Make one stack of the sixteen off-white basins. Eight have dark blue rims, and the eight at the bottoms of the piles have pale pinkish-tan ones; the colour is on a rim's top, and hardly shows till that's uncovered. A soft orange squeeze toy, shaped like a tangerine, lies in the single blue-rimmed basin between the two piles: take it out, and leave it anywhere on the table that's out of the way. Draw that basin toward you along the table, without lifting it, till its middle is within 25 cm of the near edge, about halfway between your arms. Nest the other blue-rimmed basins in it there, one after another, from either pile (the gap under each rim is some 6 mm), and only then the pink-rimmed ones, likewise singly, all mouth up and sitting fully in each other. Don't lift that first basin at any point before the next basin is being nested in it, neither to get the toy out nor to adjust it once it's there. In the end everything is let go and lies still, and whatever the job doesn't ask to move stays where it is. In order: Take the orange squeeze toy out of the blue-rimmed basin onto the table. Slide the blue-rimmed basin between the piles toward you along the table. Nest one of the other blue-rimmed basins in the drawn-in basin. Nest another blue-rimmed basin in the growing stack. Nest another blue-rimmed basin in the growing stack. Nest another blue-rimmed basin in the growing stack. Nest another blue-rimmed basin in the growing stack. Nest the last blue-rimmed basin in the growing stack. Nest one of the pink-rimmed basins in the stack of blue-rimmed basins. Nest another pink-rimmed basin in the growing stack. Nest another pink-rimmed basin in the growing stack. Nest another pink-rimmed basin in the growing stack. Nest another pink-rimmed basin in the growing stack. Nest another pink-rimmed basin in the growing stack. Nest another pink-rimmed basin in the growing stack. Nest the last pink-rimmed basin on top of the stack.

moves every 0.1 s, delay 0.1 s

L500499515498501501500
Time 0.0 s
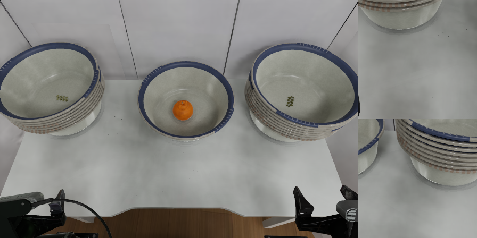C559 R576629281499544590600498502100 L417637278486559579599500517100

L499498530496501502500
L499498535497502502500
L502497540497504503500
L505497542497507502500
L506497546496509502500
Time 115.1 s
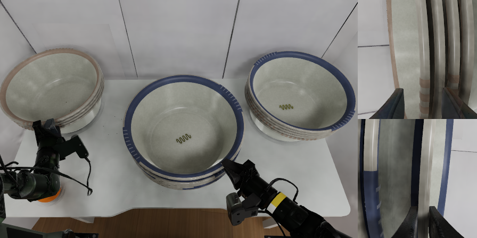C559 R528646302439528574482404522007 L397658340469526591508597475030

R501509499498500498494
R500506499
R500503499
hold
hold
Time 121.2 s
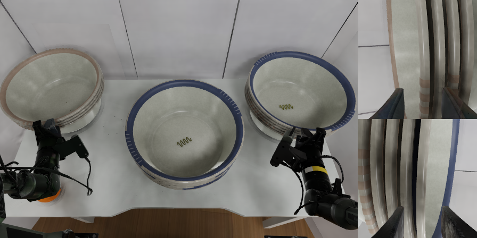C559 R592655329523533592508406532024 L397658340469526591508597475030

R501500503
R501500503
R501500503
R501500504
R501499505
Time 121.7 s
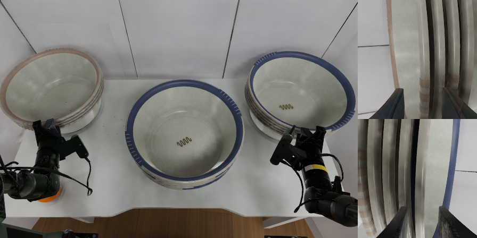C559 R593655330523533591508406532021 L397658340469526591508597475030

R501499505
R500499504
R500500503
R500500503
R500499502
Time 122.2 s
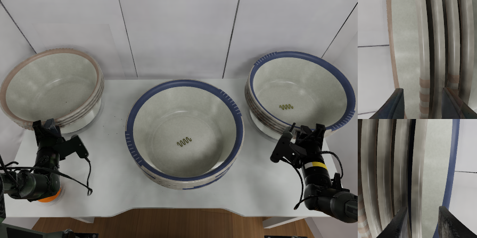C559 R593655332523533591508406532021 L397658340469526591508597475030

R500498502
R500497502
R500497502
R500496502
R500496502
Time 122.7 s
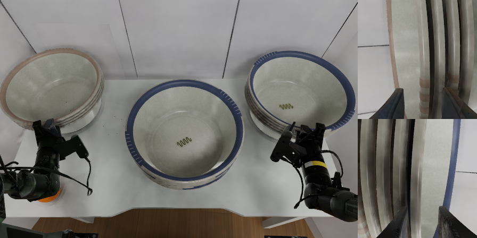C559 R593655333523533591508406532021 L397658340469526591508597475030

R500496503
R501496503
R501496504
R501496504
R501497504
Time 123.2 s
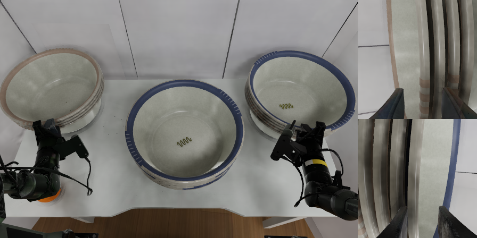C559 R594655333523534591508406533021 L397658340469526591508597475030

R501497505
R501496504
R500496503
R500496502
R500496502
R500496502
R500496502
R500496502
R500496502
R501497501
R501497501
R500498501
R500498501
R500498501
R500498501
hold
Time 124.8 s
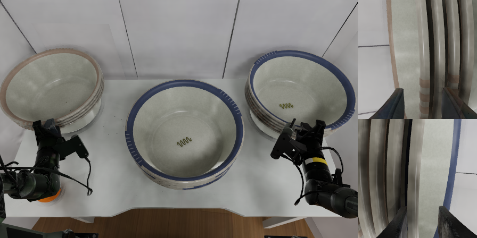C559 R594655335523534591508406533021 L397658340469526591508597475030

hold
hold
hold
hold
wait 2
R500501499500500500480
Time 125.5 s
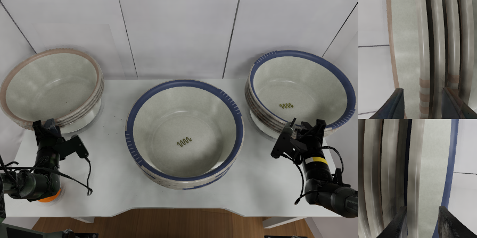C559 R594654335523533591508406532021 L397658340469526591508597475030

R500500499500500500480
R500500499500500500494
R500499499500500500494
R500489499502500499494
R500480498504500499494
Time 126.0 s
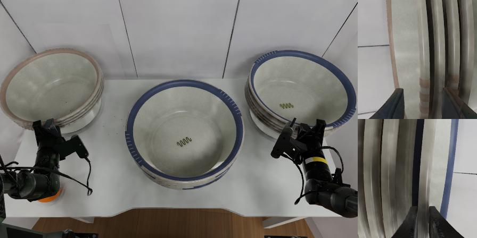C559 R594654335523533591508406532007 L397658340469526591508597475030

R500461498507500498494
R500444499510500497494
R500431500510500497494
R500422501510500497494
R500420501507500498494
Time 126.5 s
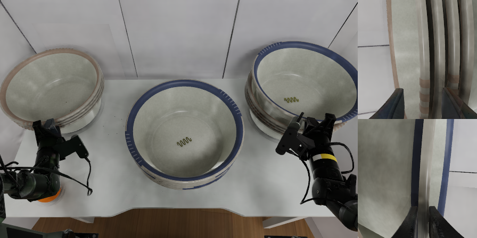C559 R593637334524527593506404526007 L397658340469526591508597475030

R500421500505500499494
R500445499504500499494
R500467498504501499494
R501483498503501499494
R501487498503500499494
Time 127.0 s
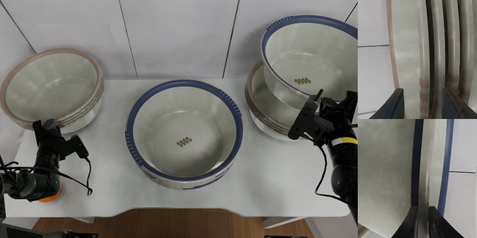C559 R594621335524526594505403525007 L397658340469526591508597475030

R500484499505500500494
R500482499506500499494
R500483499505500499494
R501486500504500499494
R501491500503500499494
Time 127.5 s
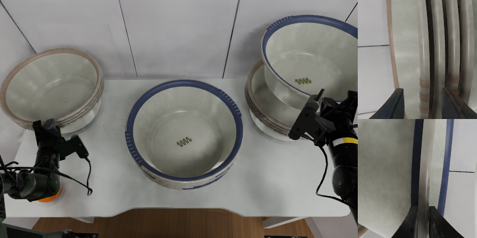C559 R593619335524525594506403524007 L397658340469526591508597475030

R501496500
hold
hold
hold
hold
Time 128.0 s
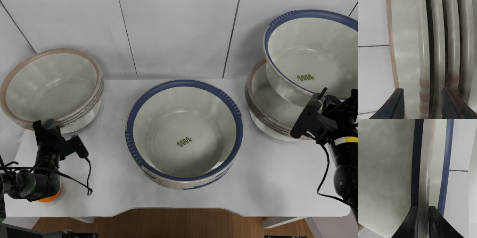C559 R594618335524523594505403522007 L397658340469526591508597475030

R485497498499496501494 L500500501500500500492
R470493496498491501494 L500500502500500500492
R467493496498490500494 L499500502
R463494494497488500494 L499501503
R461495492496487501494 L499501503
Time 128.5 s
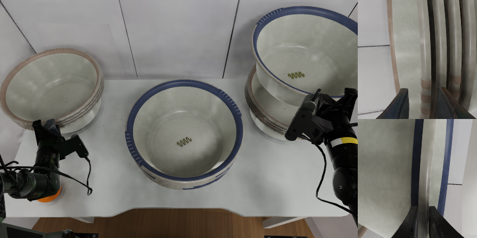C559 R586614334516522596503402522007 L396658340469526592508597476023

R457495491496486501494 L499501503
R470497493497490501494
R470498492497490501494 L500500502
R466498489497488501494 L500500502
R459497486496486501494 L499500503
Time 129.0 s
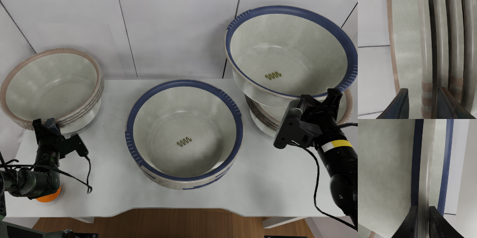C559 R570611330499524597498403524007 L396658341469526592508597476023

R457498484496484500494 L499501503
R457499482497484500494 L499501503
R460500481497484500494 L500501502
R460501479497484500494 L500500502
R460502477497484500494 L500500502
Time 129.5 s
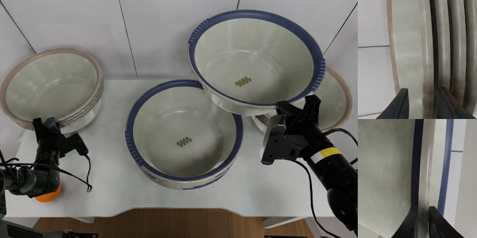C559 R555609323479525595493403524007 L396658342469526591508597475023

R463503478498485500494 L499500503
R465503476498484500494 L499499502
R465505474498484499494 L500499502
R469508475497485498494 L500498502
R470514473496484498494 L499497503
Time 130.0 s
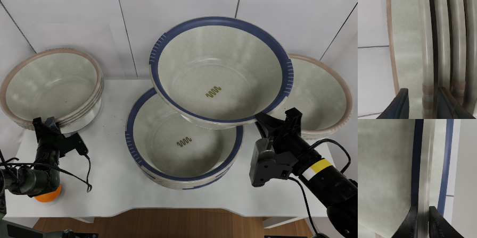C559 R540607314458524588489403521007 L396658342469526591508597475023

R471520471496484498494 L499497503
R473523471497484498494 L500497502
R480534478497488498494 L500496502
R487543485497492499494 L499496502
R491546490498495499494 L499496503
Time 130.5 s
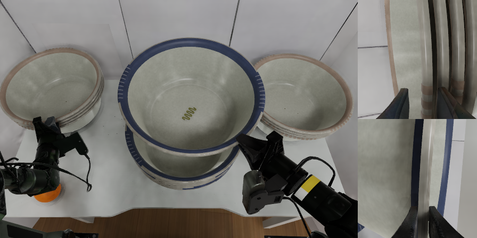C559 R530614303442526578484403520007 L396658343469527591508596474023

R494547494499496499494 L499496503
R496545496 L499496503
R498541498 L499496503
R498536499 L499496503
R498532500 L499496503
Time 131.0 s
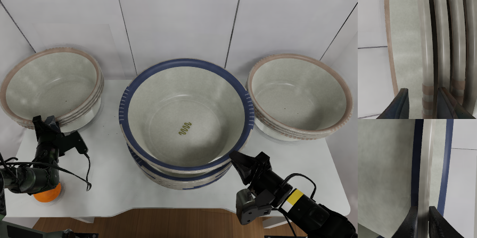C559 R529631301439524576485403518007 L395658344469527591509596474023

R498528500 L499497503
R498523499 L499498502
R498520499
R499519500 L500499501
R500518500
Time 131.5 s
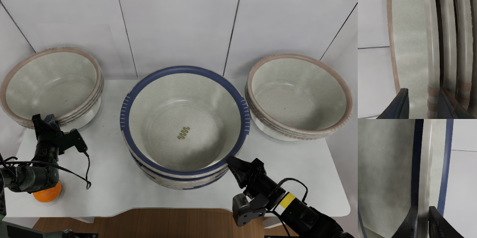C559 R529637301439523575485403517007 L395657344469527591508596475023

R500518500497500499494 L500499501
R500518499497500499494 L500499501
R501518499497500498494 L500499502
R501517499497500498494 L499499502
R500514499498500498494
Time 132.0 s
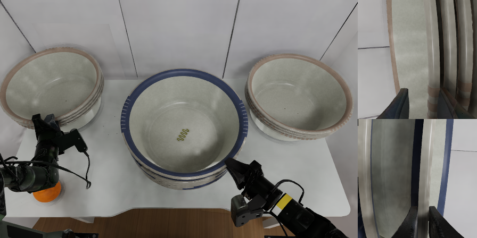C559 R528641301438523575485403518007 L395657345469527591508596475022

R501511500498500498494
R501510500498500498494
R501510499497500498494
R500510498497500498494
R501509499498500498494
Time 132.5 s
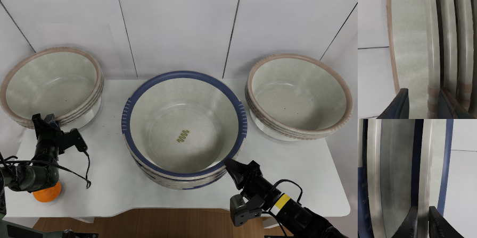C559 R528642301439524575485403519007 L395657345469527591508596475022

R501508499
R501504500
hold
hold
hold
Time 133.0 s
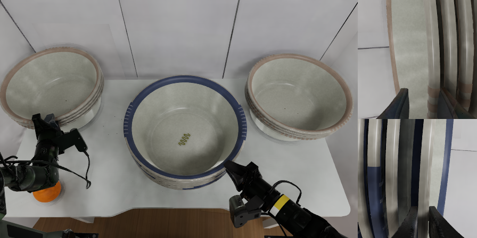C559 R529645301439527575483404521007 L395657345469527591508596475022

hold
hold
hold
hold
hold
R499500500500500500514
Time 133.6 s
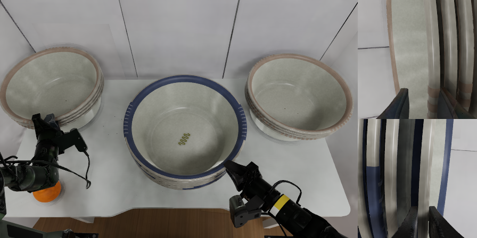C559 R529645301439527575483404521007 L395657345469527591508596475022

R499500500500500500514
R500501499499500499510
R502507497497500498500
R512507490496502497510
R521504484495503496510
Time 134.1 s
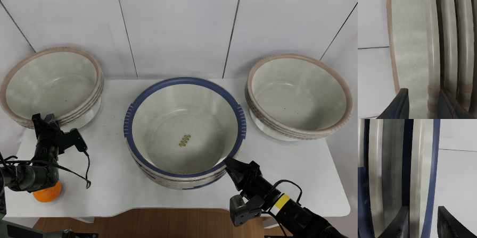C559 R529642301439523576485403517023 L395657345469527591508596475022

R528512497493509495505
R532522512490514494500
R525523514491513494500
R526525516490513495500
R530528519489515495500
